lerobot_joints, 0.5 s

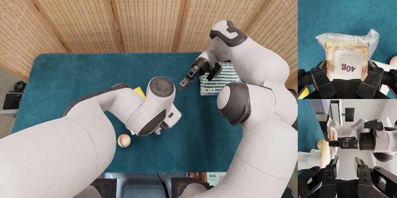R joints -19 60 7 -70 40 50 80, 498 -201 186, -71 71 0, 0 0 100, 30. L joints -60 4 17 -141 -1 144 48, 356 -72 133, 0 2 -100, -71 71 1, 69. Camera 161 -41 851, 37 0 -93, -1 -100 -1
{"right_j1.pos": -18.8, "right_j2.pos": 59.6, "right_j3.pos": 7.2, "right_j4.pos": -69.8, "right_j5.pos": 39.9, "right_j6.pos": 49.8, "right_j7.pos": 80.4, "right_grip.pos": 35, "left_j1.pos": -59.7, "left_j2.pos": 4.1, "left_j3.pos": 17.3, "left_j4.pos": -140.7, "left_j5.pos": -0.6, "left_j6.pos": 144.0, "left_j7.pos": 47.9, "left_grip.pos": 81}

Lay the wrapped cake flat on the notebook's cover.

{"right_j1.pos": -18.8, "right_j2.pos": 59.6, "right_j3.pos": 7.2, "right_j4.pos": -69.8, "right_j5.pos": 39.9, "right_j6.pos": 49.8, "right_j7.pos": 80.4, "right_grip.pos": 36, "left_j1.pos": -50.2, "left_j2.pos": 6.1, "left_j3.pos": 21.5, "left_j4.pos": -141.9, "left_j5.pos": -3.9, "left_j6.pos": 147.7, "left_j7.pos": 77.8, "left_grip.pos": 81}
